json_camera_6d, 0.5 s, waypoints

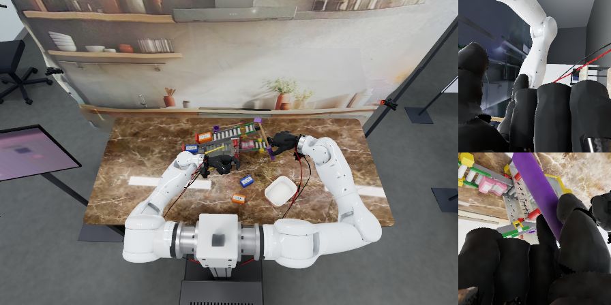R 187 -5 1131, -75 59 31, 35 74 -57, 18, tips 13 -129 205, 18 -157 188, -24 -127 100, -12 -128 91, 9 -120 81. L 6 77 1066, 39 31 -87, 92 -7 39, 44, tips -34 116 205, -20 168 200, -28 125 101, -16 123 93, 2 118 87. Camera 1264, 0 -53 -85
{"right": {"position": [0.187, -0.005, 1.131], "rotation": [0.565, 0.321, 0.760, 0.346, 0.744, -0.571], "gripper": 0.018, "thumb": [0.013, -0.129, 0.205], "index": [0.018, -0.157, 0.188], "middle": [-0.024, -0.127, 0.100], "ring": [-0.012, -0.128, 0.091], "little": [0.009, -0.120, 0.081]}, "left": {"position": [0.006, 0.077, 1.066], "rotation": [-0.058, 0.947, 0.315, 0.919, -0.073, 0.388], "gripper": 0.044, "thumb": [-0.034, 0.116, 0.205], "index": [-0.020, 0.168, 0.200], "middle": [-0.028, 0.125, 0.101], "ring": [-0.016, 0.123, 0.093], "little": [0.002, 0.118, 0.087]}}

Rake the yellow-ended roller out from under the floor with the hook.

{"right": {"position": [0.147, 0.010, 1.098], "rotation": [0.436, 0.437, 0.786, 0.452, 0.650, -0.612], "gripper": 0.000, "thumb": [0.013, -0.129, 0.205], "index": [0.018, -0.157, 0.188], "middle": [-0.024, -0.127, 0.100], "ring": [-0.012, -0.128, 0.091], "little": [0.009, -0.120, 0.081]}, "left": {"position": [0.006, 0.077, 1.065], "rotation": [-0.060, 0.948, 0.313, 0.917, -0.071, 0.392], "gripper": 0.044, "thumb": [-0.034, 0.116, 0.205], "index": [-0.020, 0.167, 0.199], "middle": [-0.028, 0.125, 0.101], "ring": [-0.016, 0.123, 0.093], "little": [0.002, 0.118, 0.086]}}
